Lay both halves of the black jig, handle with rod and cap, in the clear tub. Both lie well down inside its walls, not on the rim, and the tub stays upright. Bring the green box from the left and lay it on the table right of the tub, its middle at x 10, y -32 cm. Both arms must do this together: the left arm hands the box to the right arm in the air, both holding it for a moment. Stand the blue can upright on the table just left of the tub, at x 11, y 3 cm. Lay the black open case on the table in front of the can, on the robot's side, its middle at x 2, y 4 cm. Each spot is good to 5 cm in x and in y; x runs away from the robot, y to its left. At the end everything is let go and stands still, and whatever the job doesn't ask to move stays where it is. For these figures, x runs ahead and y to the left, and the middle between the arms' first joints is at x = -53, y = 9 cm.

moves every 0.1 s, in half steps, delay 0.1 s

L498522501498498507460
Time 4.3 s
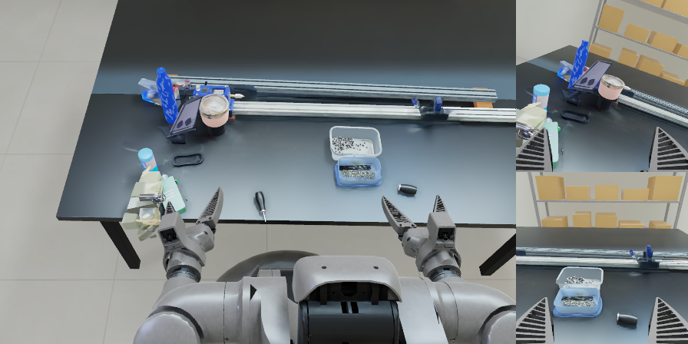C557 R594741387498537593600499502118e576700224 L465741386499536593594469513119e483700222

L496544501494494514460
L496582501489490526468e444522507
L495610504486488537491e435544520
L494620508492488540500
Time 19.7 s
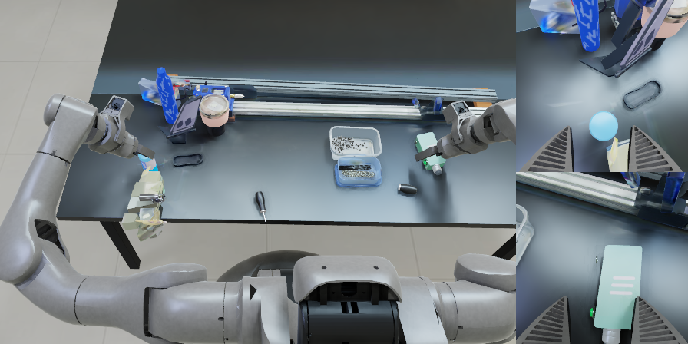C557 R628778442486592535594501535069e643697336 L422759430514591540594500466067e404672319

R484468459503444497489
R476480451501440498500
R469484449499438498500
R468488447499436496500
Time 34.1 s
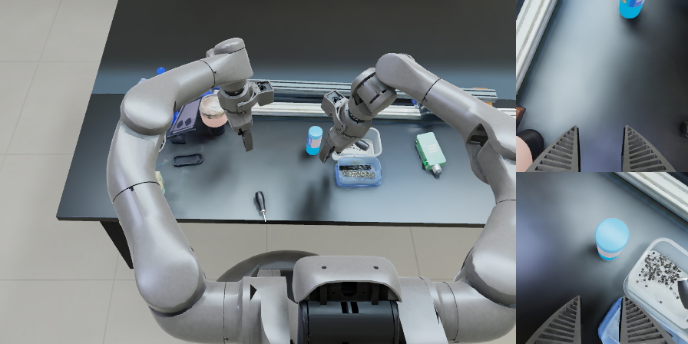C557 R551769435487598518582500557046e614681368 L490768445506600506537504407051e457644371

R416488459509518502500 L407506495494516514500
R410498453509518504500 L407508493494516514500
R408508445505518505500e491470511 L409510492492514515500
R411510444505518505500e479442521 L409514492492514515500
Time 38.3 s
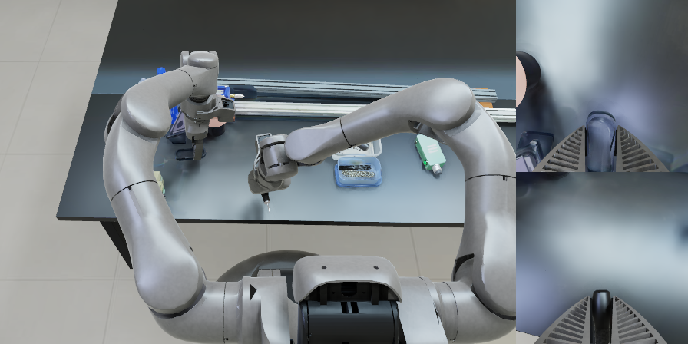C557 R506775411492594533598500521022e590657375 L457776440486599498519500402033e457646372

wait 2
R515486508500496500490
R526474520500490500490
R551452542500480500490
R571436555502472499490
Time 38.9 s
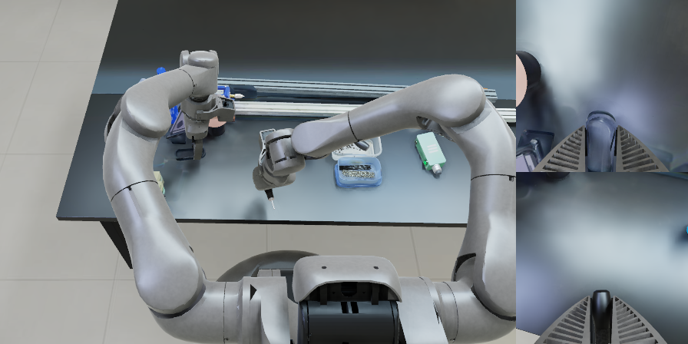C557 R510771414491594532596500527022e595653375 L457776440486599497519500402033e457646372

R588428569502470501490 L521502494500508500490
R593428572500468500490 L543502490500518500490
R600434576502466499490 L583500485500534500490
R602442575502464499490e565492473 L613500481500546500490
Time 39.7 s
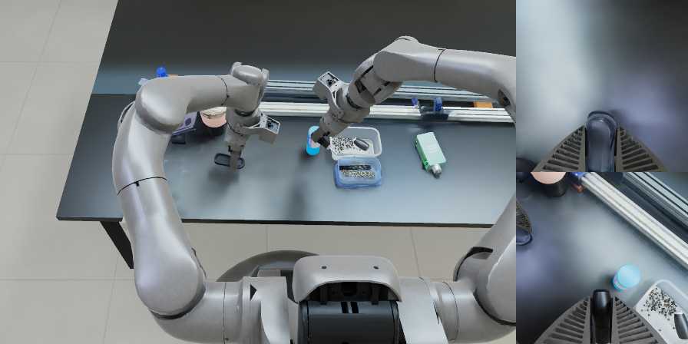C557 R544751440476594526572499569022e619644366 L488777433486599503475499403033e465641372

R573530546498474501490 L644502474502556499490
R574544548498474501490 L644504472500556500490
R564574544498476501490e502568508 L645508470500558500490
R557600540498476501490e493588512 L643512468500556500490
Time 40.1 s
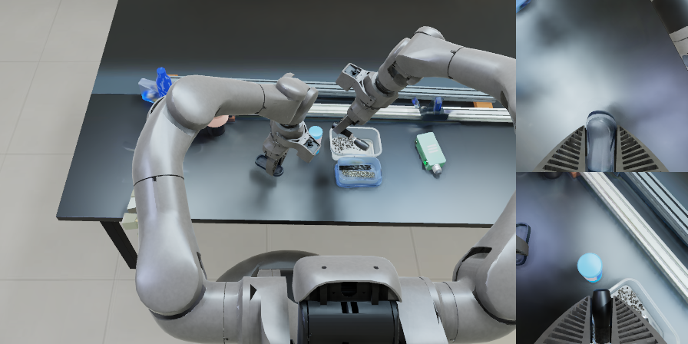C557 R559756451472594521557499582022e621650366 L516777428488599508440500420033e478641372

R535618515496486501490 L620524470500546500490
R513614501498494501490 L597536477500538500490e555540497
R498584492 L556538484498522501490e533538499
R502560493 L521538488498508501490
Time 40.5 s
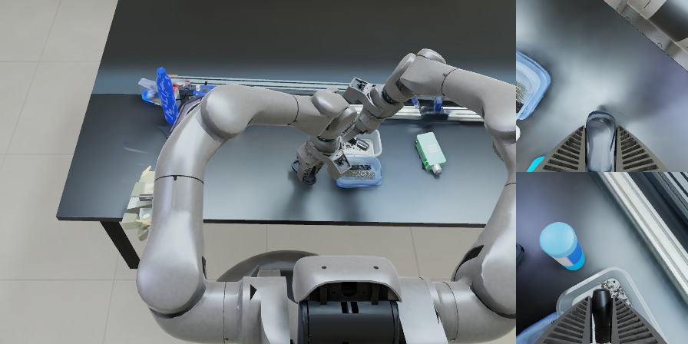C557 R565775455470594518550500586022e619663368 L538781424491599512419500441033e490645372

R501536496 L505526496
R501526496 L504516499
R501516498500500500515 L503508503500502500520
R502510499500500500515 L501504504500502500520
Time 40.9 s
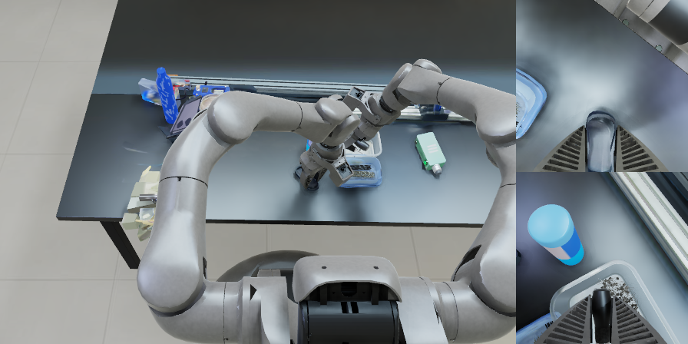C557 R565781455470594517550500587024e618667368 L539785422491599511418499443034e492649372

R500506500500500500512 L500502500500502500518
R499506498
R497504497
R497504497
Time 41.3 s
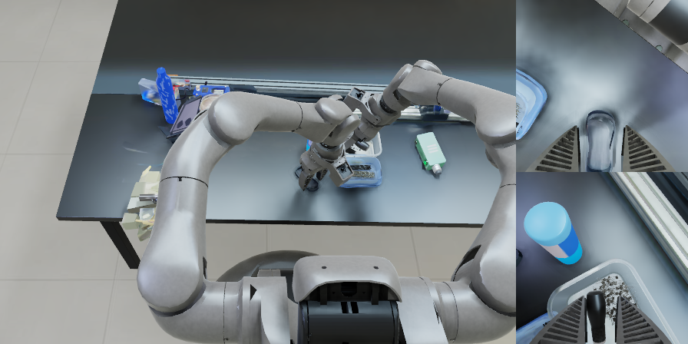C557 R566782455470594518550500586035e618668368 L539786422491599511418499443051e492649372

R498504499
hold
hold
hold
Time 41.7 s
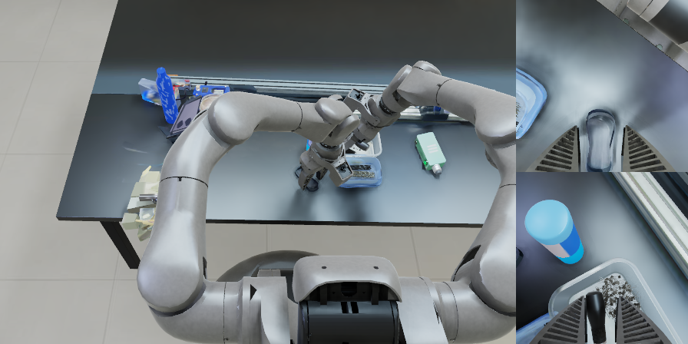C557 R565782455470594517550500586035e618668368 L539786423491599511418499443051e492649372

hold
hold
hold
hold
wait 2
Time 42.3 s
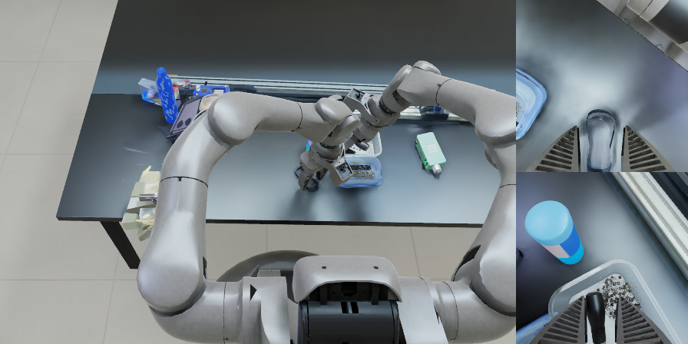C557 R565782455470594517550500586035e618668368 L539786423491599511418499443051e492649372

hold
hold
hold
hold
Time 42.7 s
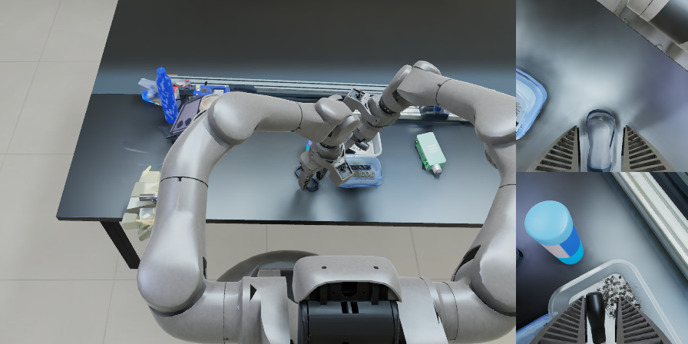C557 R565782455470594517550500586035e618668368 L539786423491599511418499443051e492649372

hold
hold
hold
hold
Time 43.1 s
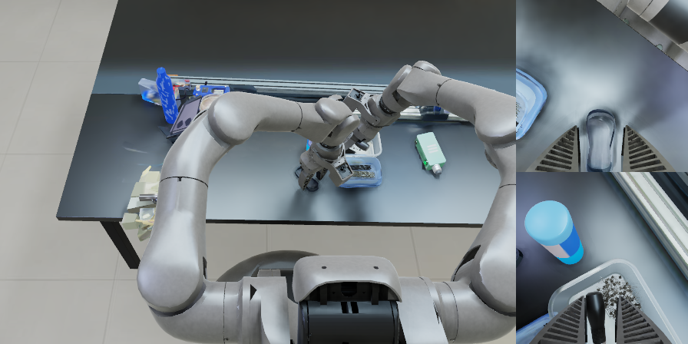C557 R565782455470594517550500586035e618668368 L539786423491599511418499443051e492649372

hold
hold
hold
hold
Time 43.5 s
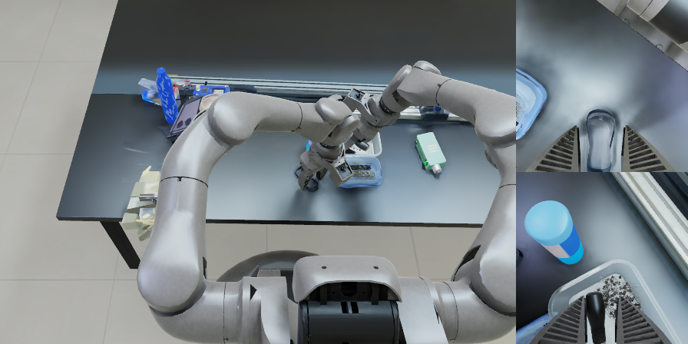C557 R565782455470594517550500586035e618668368 L539786423491599511418499443051e492649372

hold
hold
hold
hold
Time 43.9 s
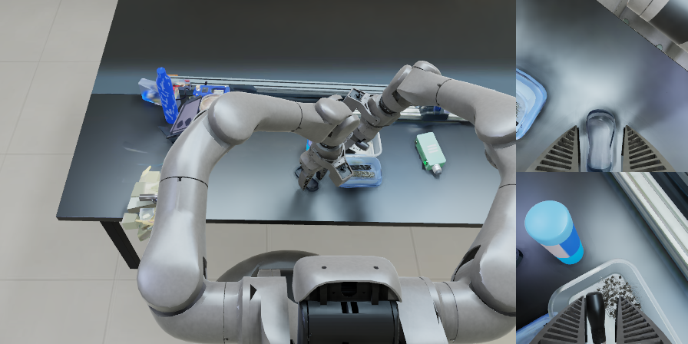C557 R565782455470594517550500586035e618668368 L539786423491599511418499443051e492649372

hold
hold
hold
hold
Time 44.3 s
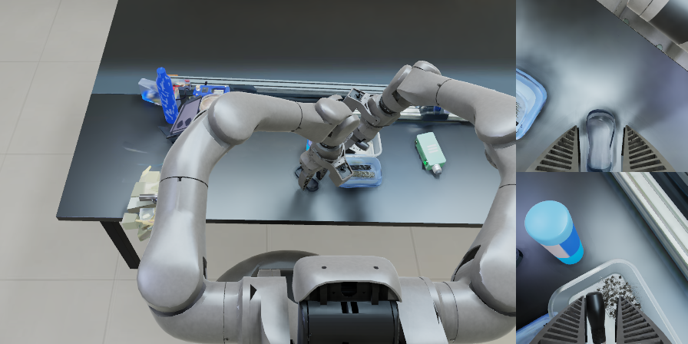C557 R565782455470594517550500586035e618668368 L539786423491599511418499443051e492649372

hold
hold
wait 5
R503482497 L502484499
R507464496 L502468499
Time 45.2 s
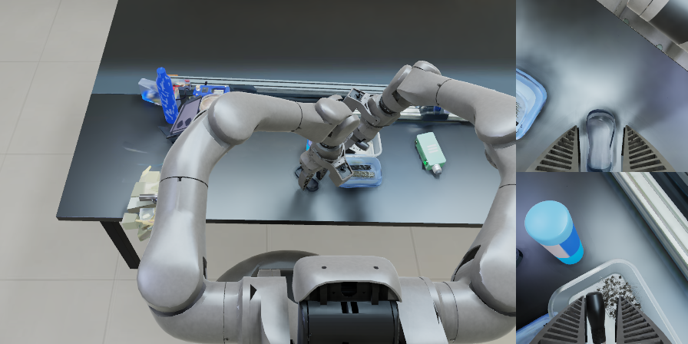C557 R565782454470594517550500587035e618667368 L539786422491599511418499443051e492648372

R524426495 L491436498
R535400490 L479414493
R547390489 L460410497
R556394486 L443414497
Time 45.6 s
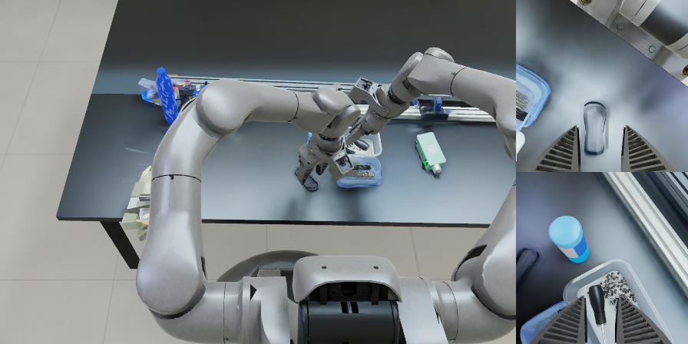C557 R569768452470594517550500587035e623659366 L537774421491599511417499444051e487640371

R549420490e536468473 L450434500
R536440494e526484480 L463452502
R518474491 L482476501
R507488496 L494490500e500484494
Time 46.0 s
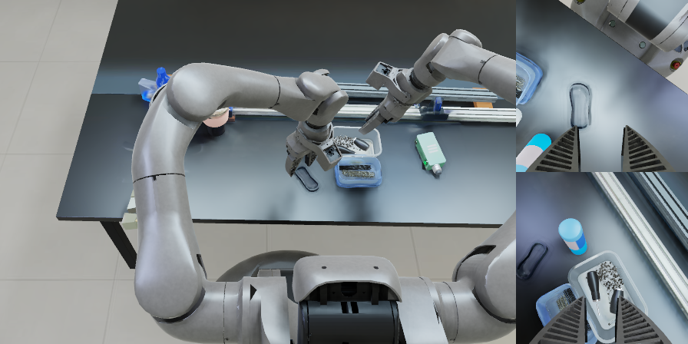C557 R577755451470594517550500587035e630652361 L529763420491599512417499444051e479630369

R501494498 L498496499e505488495
R501496498 L504494501
R501496498 L504496501
R502496499
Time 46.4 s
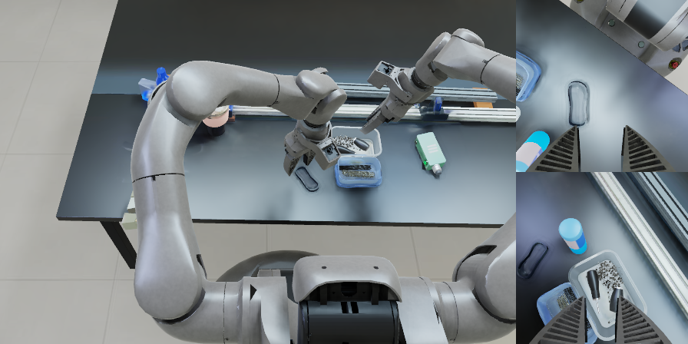C557 R577754450470594518550500587035e630652361 L528762420491599511417499444051e479629368

hold
hold
hold
hold
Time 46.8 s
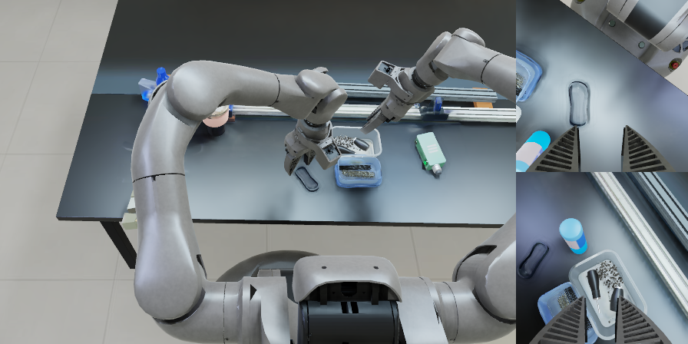C557 R577754450470594517550500587035e630652361 L528762420491599511418499443051e479629368

hold
hold
hold
hold
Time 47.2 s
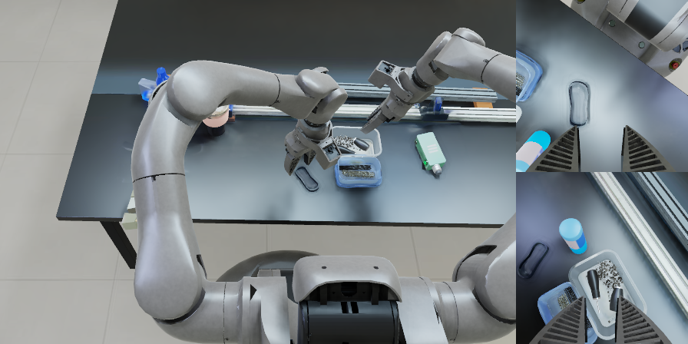C557 R577754450470594517550500586035e630652361 L528762420491599511418499443051e479629368

hold
hold
hold
hold
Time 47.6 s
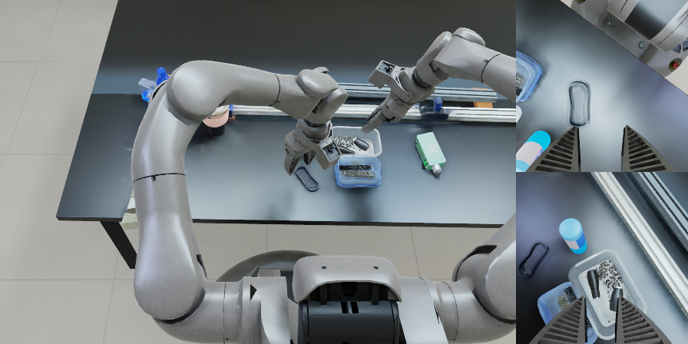C557 R578754450470594517550500586035e630652361 L528762420491599511418499443051e479629368

hold
hold
hold
hold
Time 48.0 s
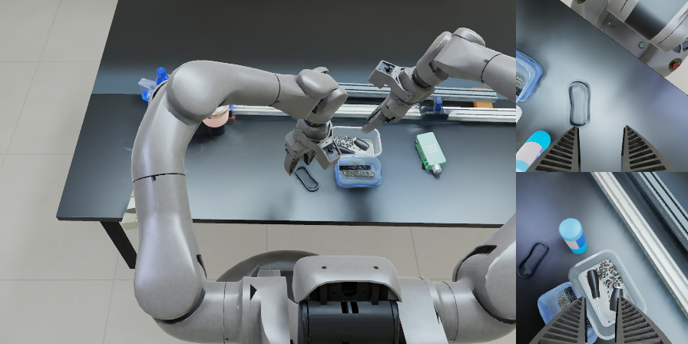C557 R578754450470594517550500586035e630652361 L528762420491599511418499443051e479629368

done
